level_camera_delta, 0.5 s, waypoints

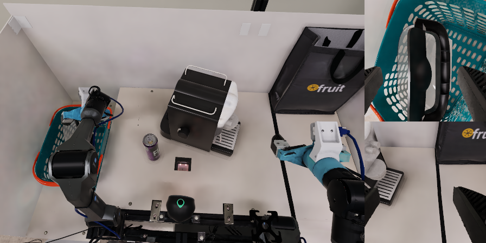R 333 578 283, 6 62 78, 100 -5 -4, 93. L -403 792 465, -56 81 16, 80 48 37, 92. Camera 1072, 1 86 51, 100 -1 0

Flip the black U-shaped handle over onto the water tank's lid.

R500500500 L477539526491497501501
